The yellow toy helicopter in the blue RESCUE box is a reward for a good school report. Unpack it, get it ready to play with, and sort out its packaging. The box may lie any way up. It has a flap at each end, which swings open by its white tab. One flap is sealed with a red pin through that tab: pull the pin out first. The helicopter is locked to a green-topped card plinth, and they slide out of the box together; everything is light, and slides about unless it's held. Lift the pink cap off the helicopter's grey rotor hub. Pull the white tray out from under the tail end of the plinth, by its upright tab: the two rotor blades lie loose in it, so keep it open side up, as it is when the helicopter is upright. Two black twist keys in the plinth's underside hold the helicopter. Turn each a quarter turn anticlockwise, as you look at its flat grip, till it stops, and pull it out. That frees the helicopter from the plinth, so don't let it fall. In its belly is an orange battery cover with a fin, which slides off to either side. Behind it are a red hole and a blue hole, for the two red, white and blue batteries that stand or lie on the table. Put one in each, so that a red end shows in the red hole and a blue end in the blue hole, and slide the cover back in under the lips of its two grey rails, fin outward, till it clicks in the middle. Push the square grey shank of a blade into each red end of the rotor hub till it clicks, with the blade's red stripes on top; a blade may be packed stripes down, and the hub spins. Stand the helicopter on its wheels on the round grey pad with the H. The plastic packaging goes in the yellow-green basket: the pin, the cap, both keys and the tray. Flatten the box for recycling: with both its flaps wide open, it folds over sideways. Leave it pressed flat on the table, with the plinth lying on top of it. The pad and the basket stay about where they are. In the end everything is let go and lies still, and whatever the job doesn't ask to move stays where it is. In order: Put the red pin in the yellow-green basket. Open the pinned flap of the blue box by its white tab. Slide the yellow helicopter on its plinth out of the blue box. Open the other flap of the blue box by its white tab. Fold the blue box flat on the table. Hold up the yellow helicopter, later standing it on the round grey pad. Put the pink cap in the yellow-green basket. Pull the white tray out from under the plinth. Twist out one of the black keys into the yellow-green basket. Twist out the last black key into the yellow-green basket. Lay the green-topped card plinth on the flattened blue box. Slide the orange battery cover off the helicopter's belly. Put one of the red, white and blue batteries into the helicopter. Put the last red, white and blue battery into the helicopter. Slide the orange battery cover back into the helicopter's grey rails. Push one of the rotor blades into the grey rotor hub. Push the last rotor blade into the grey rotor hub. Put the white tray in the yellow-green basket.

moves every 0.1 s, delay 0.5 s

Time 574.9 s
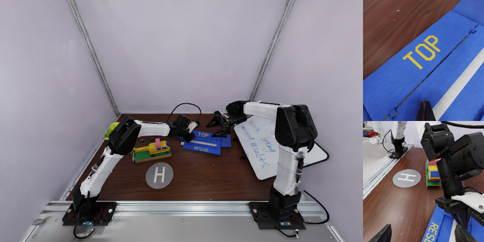C539 R535614377410537478477501597074 L516652404563568538554497416000

R483513506 L475460470501512494511
R485513505 L481460476502510493500
R479521509498500497500 L481455477503510492517
R473528511498500496500 L480458474503511493517
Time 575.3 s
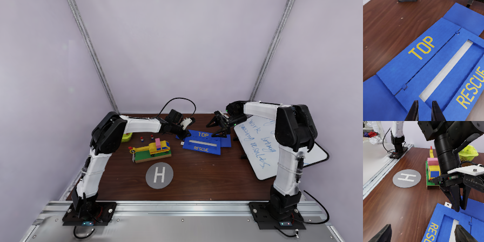C539 R535614377410537478477501597074 L508640399565566536551496414016

R465533513498500495500 L475461469502513494511
R470529511498501495500 L481465474502511494500
R469526512499502496500 L480464473501511494516
R468524513500503497500 L478467469500512495516
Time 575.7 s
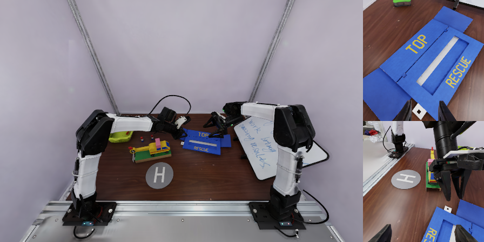C539 R531615377410537477475498597074 L500632393570564532545496411034

R462525513500503498500 L473469464499513496511
R468524511499503498500 L477473469499511496500
R465523508499503499500 L476471468499511496517
R464520508499504500500 L476473466498512496517
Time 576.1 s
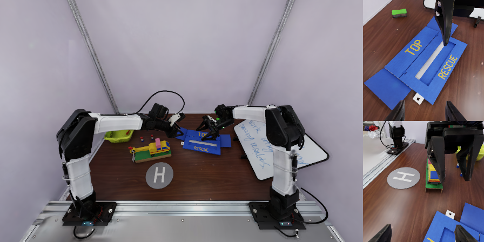C539 R521622377412540474472500596074 L494623389575559529539496408050

R459520508500505500500 L472473462498513497512
R466518508500504500500 L476477467498512497500
R465516505499504501500 L476475465498512496500
R465514504499505502500 L476477463497513496500
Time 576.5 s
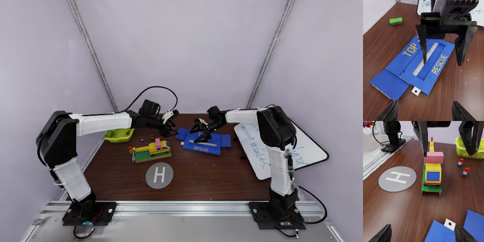C539 R511628378413541474471500596074 L487614384579555525532497405065

R464513504499505503500 L473478461496513497500
R469512504500505502500 L477480465496512497500
R474509503500504502500 L481482466497511497500
R481506505500504502500 L485485469496511497500
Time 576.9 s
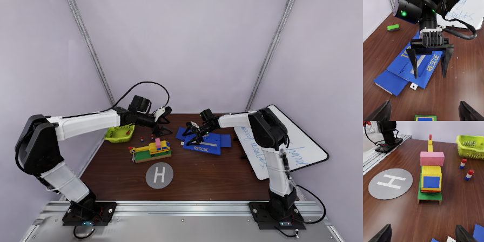C539 R500633377413541474472500596074 L480606379583552521526498403079

R485505506500504502500 L486486471496510497500
R487506505500504502500 L487486474497509497500
R489507505499504501500 L490485476497508497500
R489507503499503501500 L492484477498508497500
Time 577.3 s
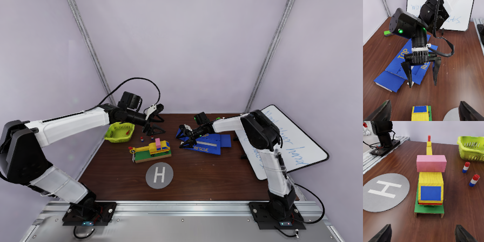C539 R491636376412540475473501596074 L473600373585550516519498402079

R490507503 L493484479498507497500
R491507504 L493483481498507496500
R492507504 L494481482499506496500
R492506505 L494481482499506496500
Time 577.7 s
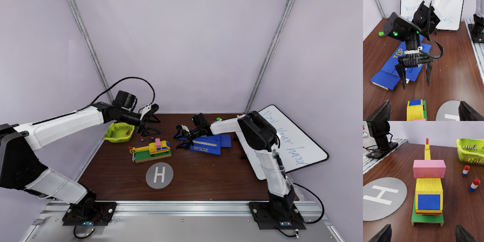C539 R487636376411538476474501597074 L469598369586550511514497401079

R493505505 L497483483499505496500
R495505506 L498484485499505496500
R496504506 L499486487498505496500
R496503507501503501500 L499487487498504497500
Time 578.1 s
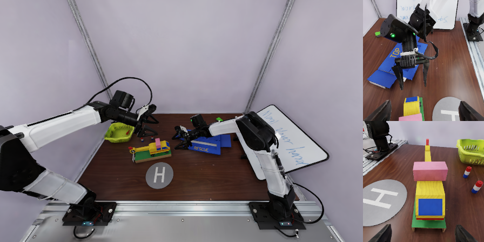C539 R485637375410537476475502597074 L466597367586550508511496401079

R497503506 L500487488498504497500
R497501504 L500488488498504497500
R498500502 L500489490499504497500
L500492492499503497500
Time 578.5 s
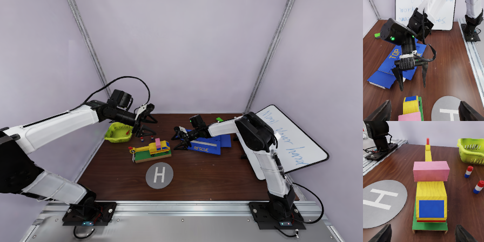C539 R484638374410537476475502597074 L465595366587549507510497401079

L500496495
hold
hold
L500502501
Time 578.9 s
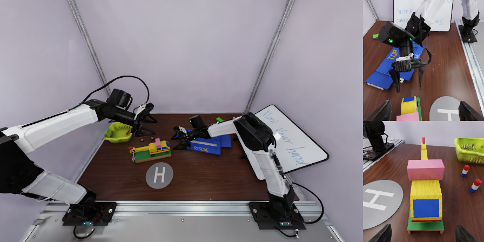C539 R484639376410537478477501597074 L465594365587549506509496400079

L500502502
L500502502
L500502502
L500502501
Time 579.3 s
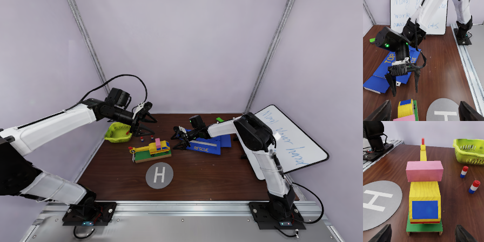C539 R483638376409536479478501597074 L465592362589546503506495400079

L500502501
L500502501
L500502501
R495501499500499500500 L500502501
R489501499500498500500 L500502501
R480503498 L500502501
R473502498 L500502501
R471500497 L500502501
R473499498 L500502501
R476497501 L500502501
R483493506502502503500 L500502501
R485491508503502503500 L500502501
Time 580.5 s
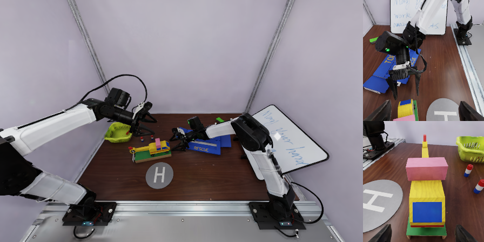C539 R480641375410537477476502597074 L465592362589546503506495400079

R487490508503502503500 L500502501
R486490506503501503500 L500502501
R485491504503501503500 L500502501
R485492503502501503500
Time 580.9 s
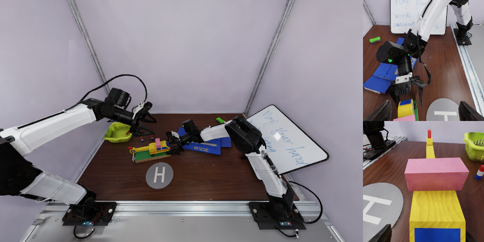C539 R474645371411538475474504596074 L465592362589546503506495400079

R486492504502501503500
R488491505503501503500
R491489507503502503500
R493487507503502503500
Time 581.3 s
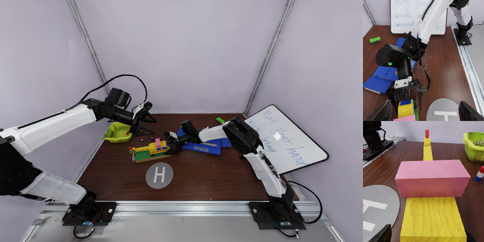C539 R470646372411538475475504597074 L465592362589546503506495400079

R494487507503501503500
R494487507503501503500
R494487507503501503500
R496489505502501503500
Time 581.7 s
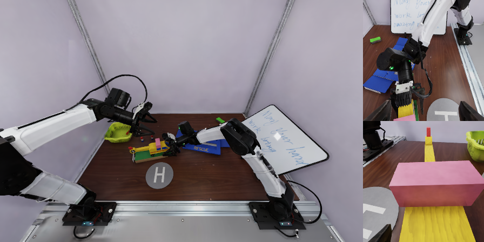C539 R468647371411538475474504597074 L465592363589546503506495400079

R498494503501501502460
R499497501501500501460
R500499501500500500460
R500499500500500500460
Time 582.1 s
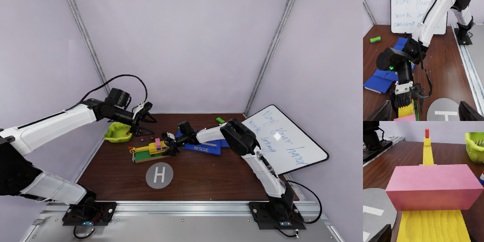C539 R467647371411538475475504597074 L465592363589546503506495400079

R500499500500500500460
R500499500500500500460
hold
hold
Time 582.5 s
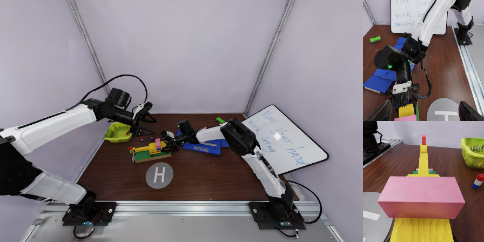C539 R466644373410536477476501597044 L465592363589546503506495400079

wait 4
R501487500
R501475500
R510466498
R519457496501501500490
R531452493501503501490 L509497503500499501500
R540448491502503503490 L518494505499498502500
R537449495504503505490 L520493507499498503500
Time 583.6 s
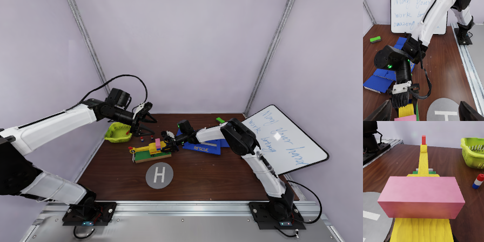C539 R466644373410536477476501597044 L465592363589546503506495400079

R534447499506503507490 L530482509499498502500
R531448499507502508490 L535473511500497500500
R532450495507502508490 L541469511499497500500
R525454495507501508490 L533475508499497500500
